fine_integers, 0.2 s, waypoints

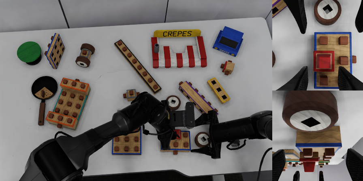R 239 -211 51, 6 70 -71, -100 9 1, 78. L 259 -139 77, -3 -36 -93, -100 8 0, 37. Camera 24 -13 940, 40 -2 -92, -6 -100 0
23948,-21146,5139,-16659,18350,6938,7797,25932,-13939,7747,19352,-20891,3610,3733

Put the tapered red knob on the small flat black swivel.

23951,-21150,5135,-16669,18340,6947,7783,25725,-14433,7163,19296,-20918,3678,3652
